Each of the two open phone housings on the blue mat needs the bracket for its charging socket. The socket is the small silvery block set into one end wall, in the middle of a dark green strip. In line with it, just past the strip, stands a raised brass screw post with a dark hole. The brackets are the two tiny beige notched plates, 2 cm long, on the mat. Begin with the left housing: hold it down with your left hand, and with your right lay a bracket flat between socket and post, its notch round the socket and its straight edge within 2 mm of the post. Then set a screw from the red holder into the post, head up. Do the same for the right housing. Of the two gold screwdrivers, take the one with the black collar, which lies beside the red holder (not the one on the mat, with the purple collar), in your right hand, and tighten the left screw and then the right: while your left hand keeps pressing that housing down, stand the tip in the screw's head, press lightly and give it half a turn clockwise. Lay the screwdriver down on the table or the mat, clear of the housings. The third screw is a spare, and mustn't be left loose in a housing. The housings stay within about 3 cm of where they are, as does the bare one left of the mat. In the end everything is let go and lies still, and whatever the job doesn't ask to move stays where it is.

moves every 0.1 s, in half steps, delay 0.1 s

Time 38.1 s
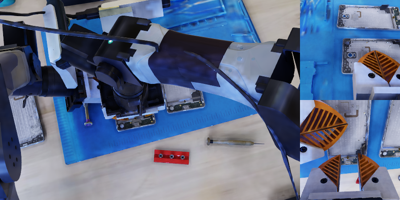C571 R493689309502600499598498521030 L487691328586547519522500402000

R506470493502484501500 L493518496496500509500
R514460485502468501500 L493518496496500509500
R527464470502436501500 L493518496496500509500
R542476457500410500500 L493518496496500509500
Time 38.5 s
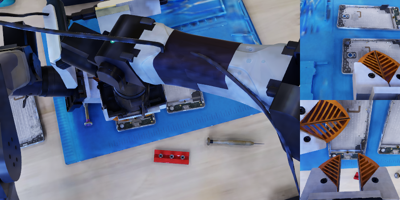C571 R493683308499600500594501533030 L487691328586547519522500402000

R560496443499384496500 L493518496496500509500
R563508440500370494500 L493518496496500509500
R554512446501370496495 L493518496496500509500
R544510452500376500495 L493518496496500509500
